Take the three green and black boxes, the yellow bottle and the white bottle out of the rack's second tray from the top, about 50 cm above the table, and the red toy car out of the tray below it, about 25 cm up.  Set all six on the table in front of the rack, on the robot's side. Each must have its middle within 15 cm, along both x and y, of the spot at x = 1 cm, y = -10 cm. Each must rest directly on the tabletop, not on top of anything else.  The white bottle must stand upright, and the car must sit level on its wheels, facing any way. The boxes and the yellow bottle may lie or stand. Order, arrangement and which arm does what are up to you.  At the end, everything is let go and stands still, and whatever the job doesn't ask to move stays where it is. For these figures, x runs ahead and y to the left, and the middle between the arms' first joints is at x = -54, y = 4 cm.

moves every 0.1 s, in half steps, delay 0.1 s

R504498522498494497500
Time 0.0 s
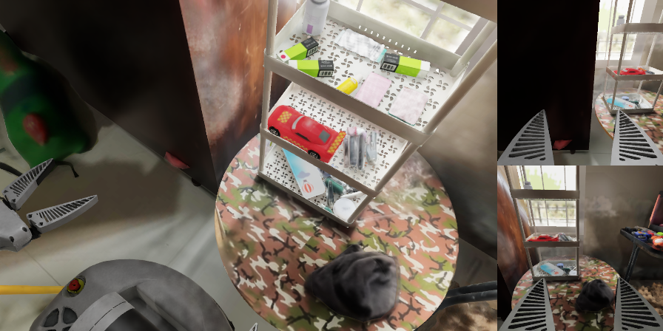C565 R517669246556536575581497441119e409620126 L412669323557535574580500440119e313616193

R507498544497488495500
R512492565496482491500
R514490574495480489500
R514488574495480489500
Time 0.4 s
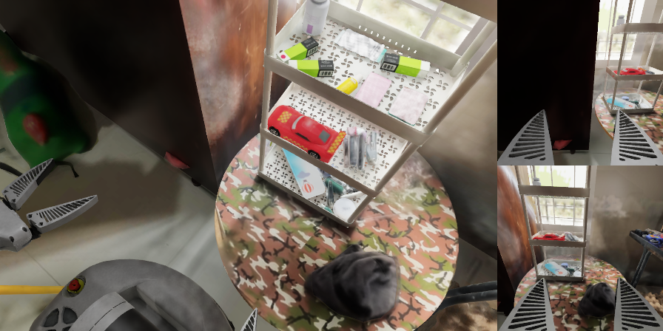C565 R518670257549538579586493450119e418632128 L412669323557535574580500440119e313616193

R515486573496480488500
R515488576496480488500
R516490577495480489500
R513490552497488492500
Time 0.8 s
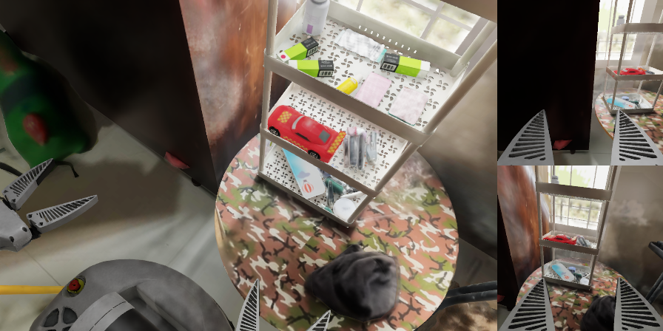C565 R520669271540538584592485463119e435647133 L412669323557535574580500440119e313616193

R513488552497486492500
R509494565497482492500
R515488576496480491500
R507490551498486494500
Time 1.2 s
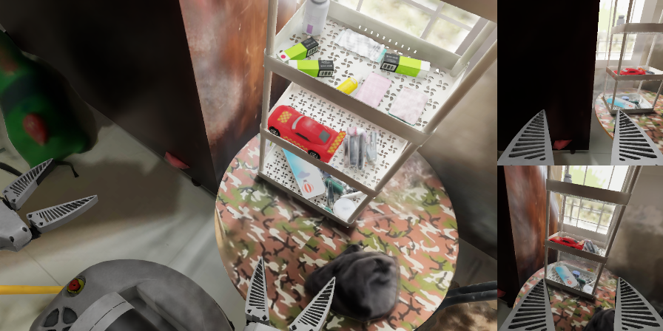C565 R522668283532539586594479474119e451656141 L412669323557535574580500440119e313616193

R508488553497486492494
R506496567494482492494
R513490577496480491500
R511490549498488494500
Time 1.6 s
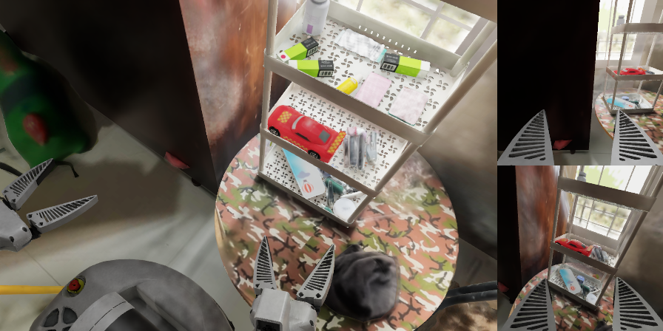C565 R524667296524540589595473486113e468660151 L412669323557535574580500440119e313616193

R511490549497488492500
R507496564496482491500
R515490576495480489500
R512486551497488492500
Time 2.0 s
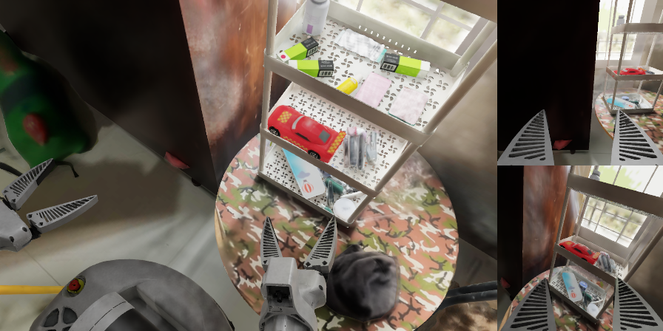C565 R525668306517542589595469497113e480660158 L412669323557535574580500440119e313616193

R513484549499488491493
R508496563495482493493
R516488574496480491500
R515482551499488491500
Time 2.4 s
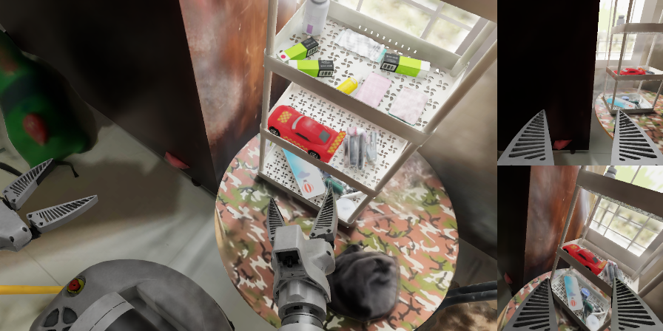C565 R527667319508544589593464509106e493657169 L412669323557535574580500440119e313616193

R515482551499488491500
R509492565496484491500
R522486575496482488500
R522482551500488490500
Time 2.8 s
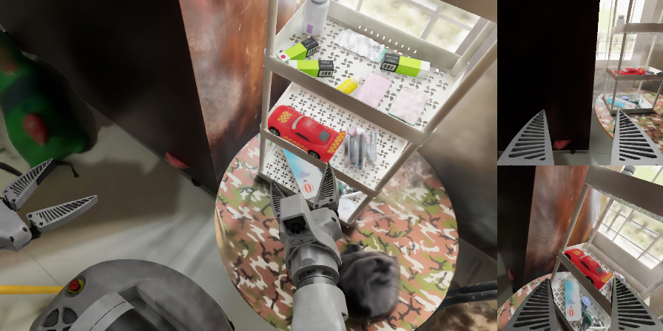C565 R526668329500547588590461521106e501654178 L412669323557535574580500440119e313616193

R523482550500490490493
R513496562496484491493
R519488575496482488500
R520480552500488490500
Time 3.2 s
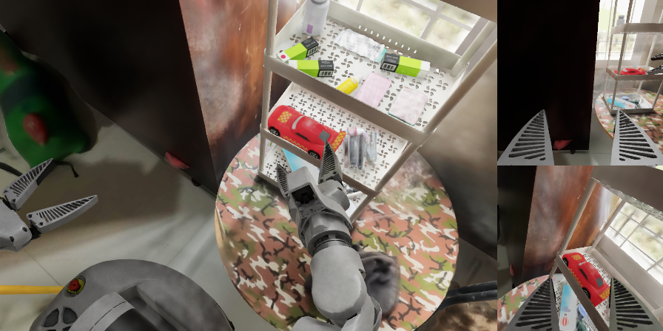C565 R529669340494550586584456531099e507649189 L412669323557535574580500440119e313616193

R516486553501488492500
R510504559497484490500
R512498561499486491500
R512488551500488493500
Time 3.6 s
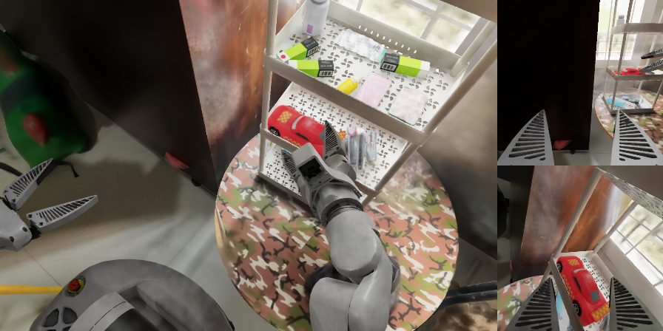C565 R531670351489552585578452540099e510645200 L412669323557535574580500440119e313616193

R505492531499492496500
R506494525499494496500
R503504525499494496500
R502502523499494496500
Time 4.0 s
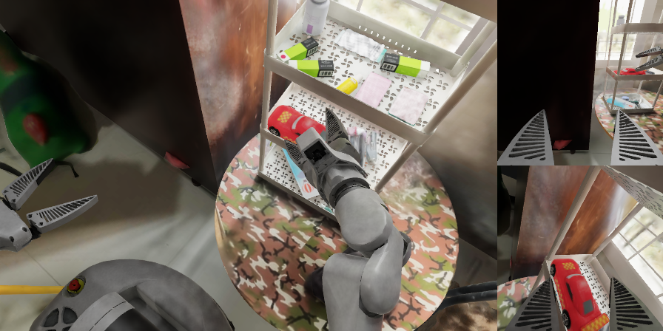C565 R532670356486553583575451544099e511641207 L412669323557535574580500440119e313616193

R501502519499496496500
R502500516500496497500
R499502513
R501502512500496497500
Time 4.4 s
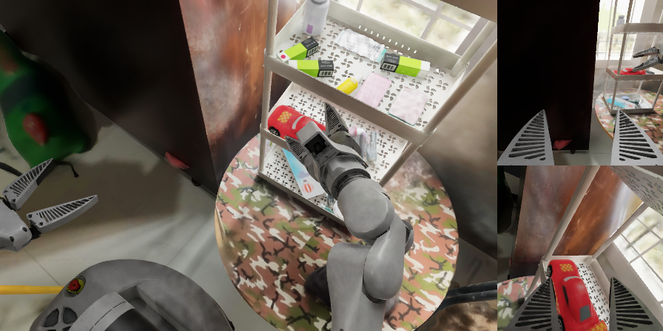C565 R532671359484554583573450546099e511639212 L412669323557535574580500440119e313616193

R501504512
R501502512500496497500
R500502510
R501498504
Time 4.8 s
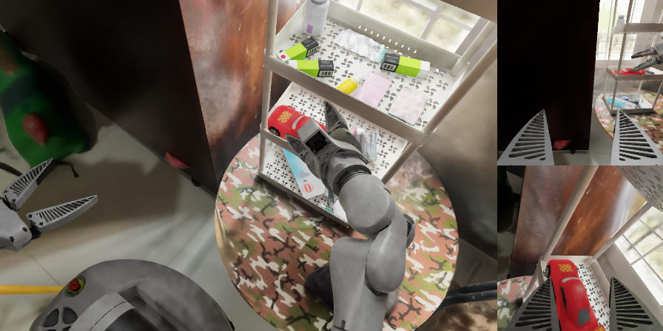C565 R532672361483554583572449548099e511639214 L412669323557535574580500440119e313616193

hold
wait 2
R500504507498498497500
R503508515498496497500
R503504518500494497500
